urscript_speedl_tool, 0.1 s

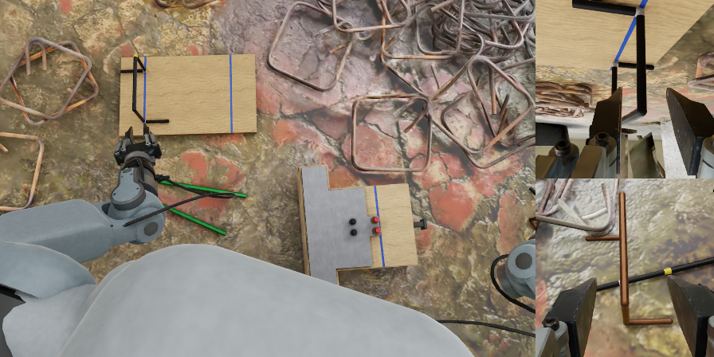R 608 1006 110, 61 71 36, 50 0 -87, 46. L -285 1065 313, -19 65 74, -97 -1 -24, 29. Camera 1174, 0 98 18, 100 0 0

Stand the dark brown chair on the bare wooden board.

speedl(in_tool([-0.054, -0.023, 0.153, 0.02, 0.02, 0.00]), a=5) # right
rq_move(166) # right
speedl(in_tool([0.000, 0.000, 0.000, 0.00, 0.00, 0.00]), a=5) # left
rq_move(180) # left
